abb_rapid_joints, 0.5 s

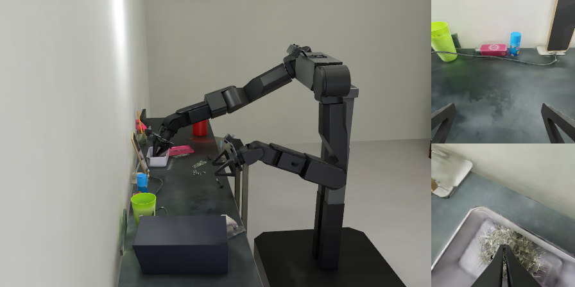R joints -59 11 53 -27 -47 14 43, 687 -145 38, 48 25 -84, 45 -89 0, 3. L joints -2 -5 1 113 4 1 -43, 438 234 128, 92 2 -39, 1 -100 -2, 99. Camera 586 1792 799, -9 -94 -34, -100 9 0
T_ROB_R: MoveAbsJ [-59.3,10.9,53.4,-27.0,-46.8,14.2,42.5], vmax, fine, tool0;
T_ROB_R: g_MoveTo 3.3;
T_ROB_L: MoveAbsJ [-2.2,-5.2,1.2,112.8,4.2,0.5,-43.5], vmax, fine, tool0;
T_ROB_L: g_MoveTo 99.2;

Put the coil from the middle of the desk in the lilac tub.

T_ROB_R: MoveAbsJ [-59.3,11.0,53.4,-27.5,-46.9,14.1,42.6], vmax, fine, tool0;
T_ROB_R: g_MoveTo 17.0;
T_ROB_L: MoveAbsJ [-2.5,-5.4,1.4,112.7,4.5,0.4,-43.0], vmax, fine, tool0;
